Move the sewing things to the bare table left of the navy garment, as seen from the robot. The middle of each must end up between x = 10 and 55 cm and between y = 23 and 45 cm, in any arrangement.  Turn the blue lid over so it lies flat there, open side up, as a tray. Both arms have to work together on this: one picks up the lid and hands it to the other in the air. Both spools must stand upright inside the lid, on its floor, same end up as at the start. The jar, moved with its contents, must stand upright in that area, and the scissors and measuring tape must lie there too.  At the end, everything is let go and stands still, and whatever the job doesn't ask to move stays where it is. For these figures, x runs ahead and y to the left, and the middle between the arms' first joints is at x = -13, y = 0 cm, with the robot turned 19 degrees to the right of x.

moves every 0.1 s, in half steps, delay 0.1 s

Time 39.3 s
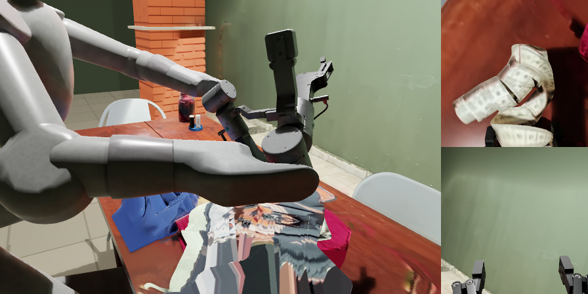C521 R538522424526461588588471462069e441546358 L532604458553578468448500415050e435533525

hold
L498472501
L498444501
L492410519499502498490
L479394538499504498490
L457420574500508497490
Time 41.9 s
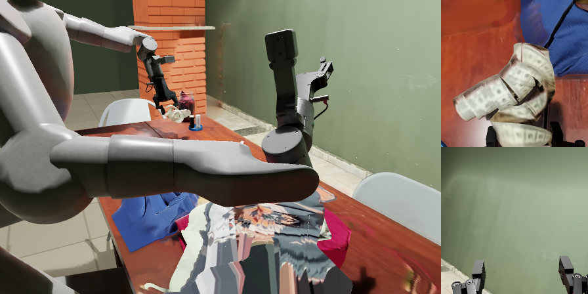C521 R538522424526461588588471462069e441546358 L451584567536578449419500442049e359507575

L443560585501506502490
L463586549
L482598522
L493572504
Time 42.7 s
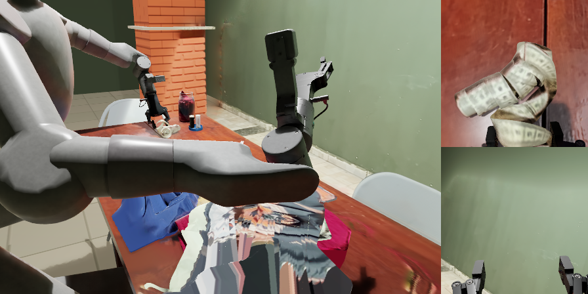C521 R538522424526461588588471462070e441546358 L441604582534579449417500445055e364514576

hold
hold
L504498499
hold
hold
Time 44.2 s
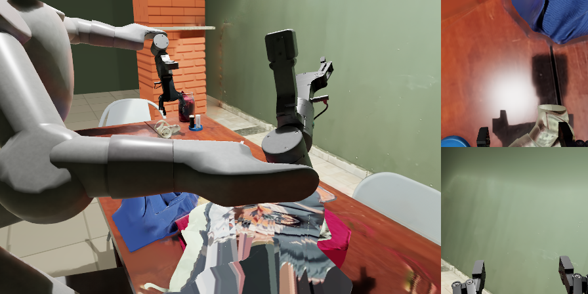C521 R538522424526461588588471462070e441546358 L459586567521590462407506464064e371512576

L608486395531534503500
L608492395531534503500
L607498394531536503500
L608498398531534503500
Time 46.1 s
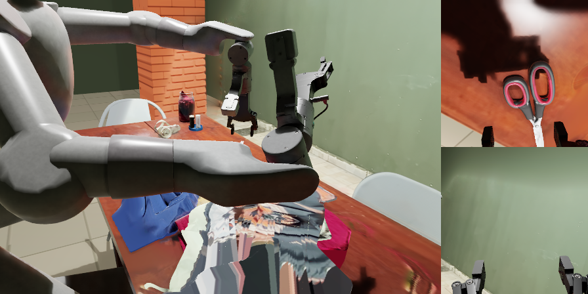C521 R538522424526461588588471462070e441546358 L517589514505599516405500531057e441509526

hold
L502520506
L506542511500502500500
L505560512
L503566510
L501562507
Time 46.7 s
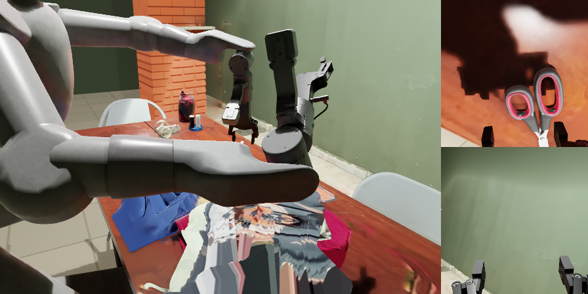C521 R538522424526461588588471462070e441546358 L519598516506599516405500532057e441513524

L499554506
L500538503
L500528503
L500512503502502499466
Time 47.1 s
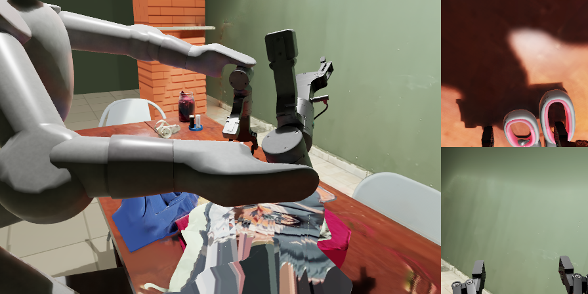C521 R538522424526461588588471462070e441546358 L519607516505599516405500532057e441519519

L498504501503502500466
L500498503500500500477e503492495
L501498502500500500481
L502498506503500500481
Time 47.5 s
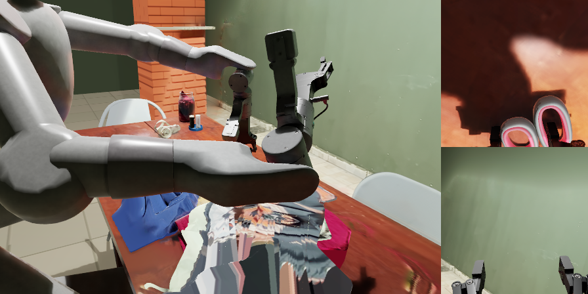C521 R538522424526461588588471462070e441546358 L518608516505599515405500532042e441519519

L503498503502500499481
hold
hold
hold
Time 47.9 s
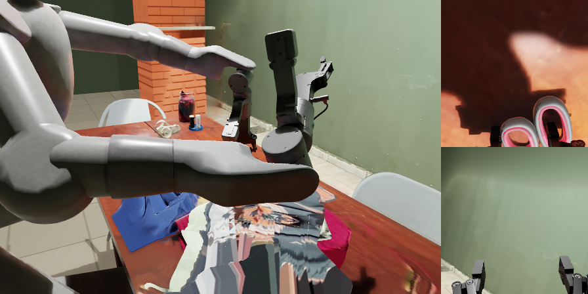C521 R538522424526461588588471462070e441546358 L518608516506599516405500532042e441519519

hold
hold
L499470498
L497442500
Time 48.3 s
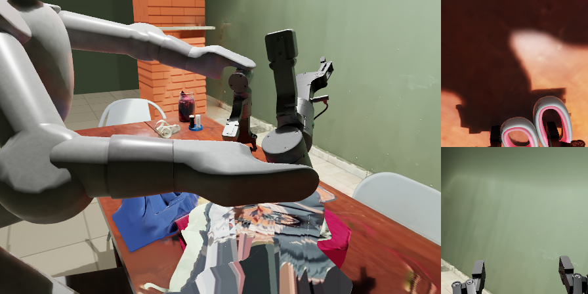C521 R538522424526461588588471462070e441546358 L518608516506598516405500532042e441517520

L480412514500496500490
L458400522500492500490
L424426540500486500490
L397458548500482500490
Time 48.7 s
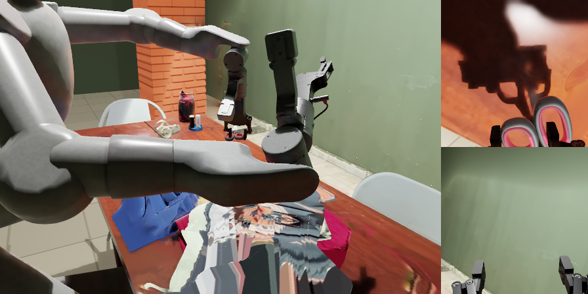C521 R538522424526461588588471462070e441546358 L512592519505598517404500528042e437506534

L378486556498480501490e426442605
L377494555498480501490e420446592
L376496563503480500490
L375498556500480500490
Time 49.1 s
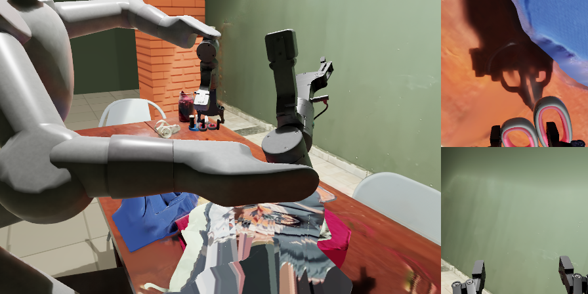C521 R538522424526461588588471462070e441546358 L489588530502599517401500513042e422496554

L377498555500480500490
L377498555500480500490e399476557
L377500555500478500490e393480549
L377498555500478500490
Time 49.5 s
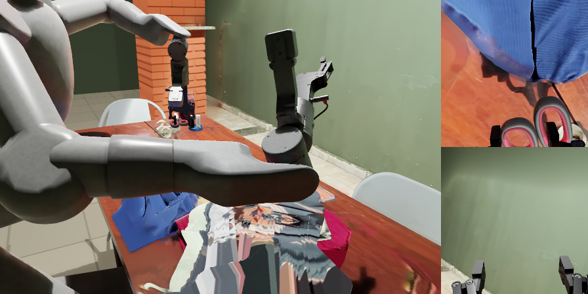C521 R538522424526461588588471462070e441546358 L463588541500599517400500498042e402493568

L378500554500478500490
L377502552498478501490
L392530542498482501490
L409558534497484500490
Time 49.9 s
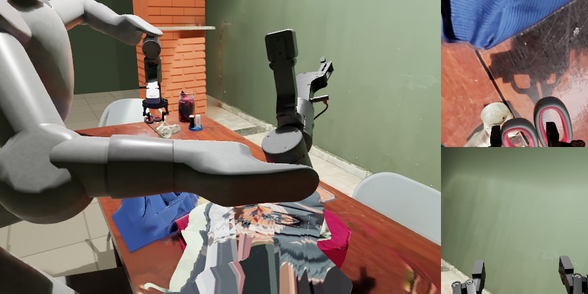C521 R538522424526461588588471462070e441546358 L440589553497598518401500483042e379495575

L441584520498490501490
L465600508498494501490
L481570502e511528501
L484538500e503526500
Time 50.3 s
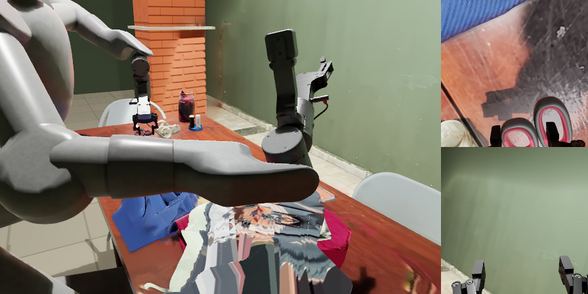C521 R538522424526461588588471462070e441546358 L430605557497599517403501478042e371501576

L493514498498498501514
L494506499498498501508
L500500500500500500505
hold
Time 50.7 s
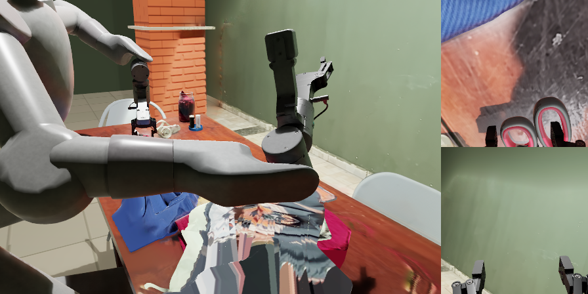C521 R538522424526461588588471462070e441546358 L429608557496599517403500477050e370504576

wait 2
L499472498
L499444498
L510404481
L514380463
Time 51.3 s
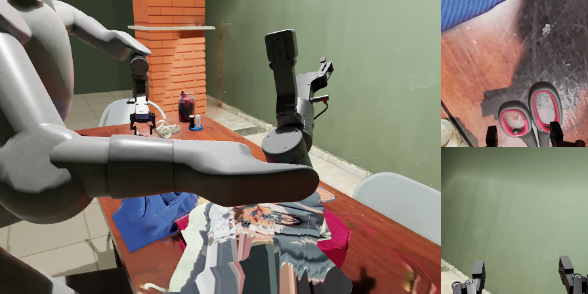C521 R538522424526461588588471462070e441546358 L428600556495598517403499477049e368503576

L519398463
L517428470
L509464485
L507486499
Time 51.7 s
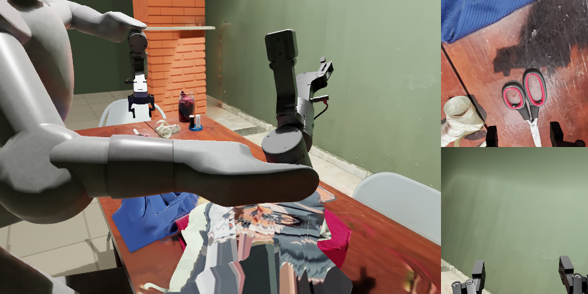C521 R538522424526461588588471462070e441546358 L430583549496599516403500477049e367498576

hold
hold
hold
hold
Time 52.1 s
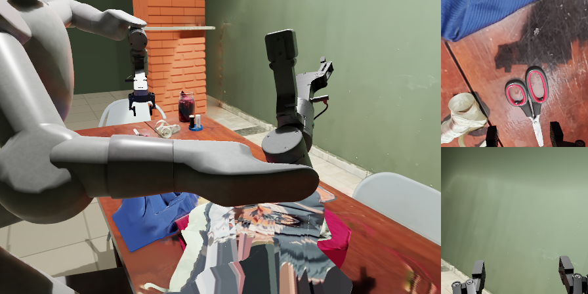C521 R538522424526461588588471462070e441546358 L431582549496599517403500477049e368497576

hold
hold
hold
hold
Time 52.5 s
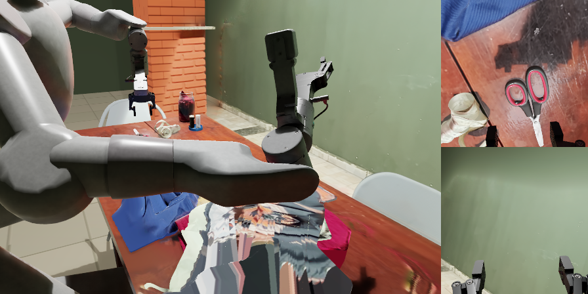C521 R538522424526461588588471462070e441546358 L431582549496599517403500477049e368497576

hold
hold
hold
hold
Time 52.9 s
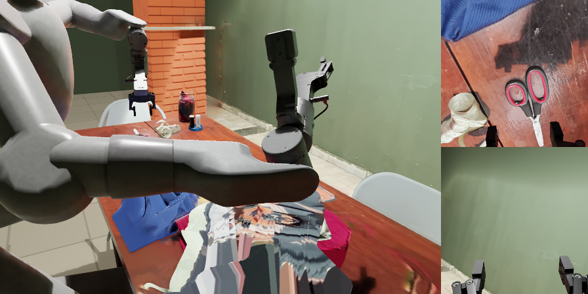C521 R538522424526461588588471462070e441546358 L431582549496599517403500477049e368497576

done
